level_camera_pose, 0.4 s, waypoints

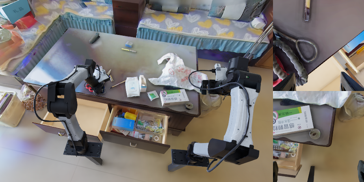R 393 588 418, 4 88 47, 100 -2 -5, 98. L -225 812 568, 22 96 18, 64 0 -77, 54. Camera 1217, 2 82 57, 100 -3 0
R598647355504588547600498495098 L444703392522596518564500423054

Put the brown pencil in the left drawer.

L467705414519597512555499417042
